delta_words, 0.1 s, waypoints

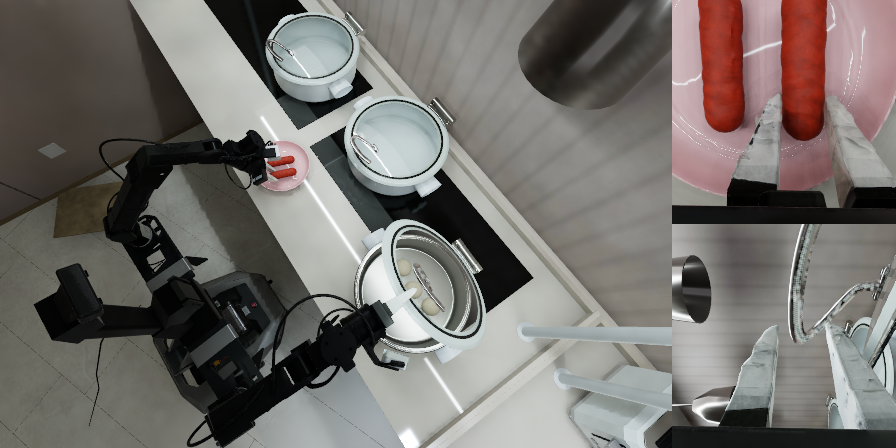R 143 624 58, 85 2 53, -1 100 -1, 35. L -212 979 490, 50 86 11, 23 -1 -97, 27. Camera 1009, 0 95 31, 100 0 0

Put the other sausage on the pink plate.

R right 6 near 1 tipaway 0 close 1 L down 3 away 1 tipaway 0 close 12
